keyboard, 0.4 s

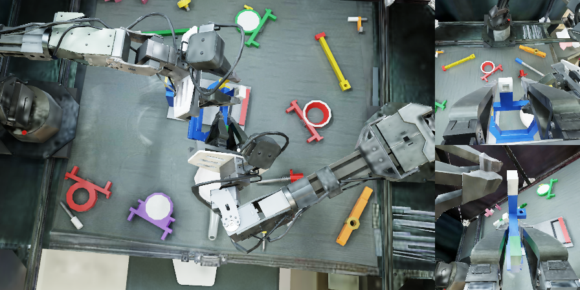R 14 740 227, -6 27 96, 83 55 -10, 12. L 32 677 259, 83 55 -10, -8 -5 -100, 32. Camera 1031, 0 97 23, 100 0 0

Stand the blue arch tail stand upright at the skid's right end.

R> d27 f70 w57 i1 e2 l13 x12 L> a77 w6 i1 j8
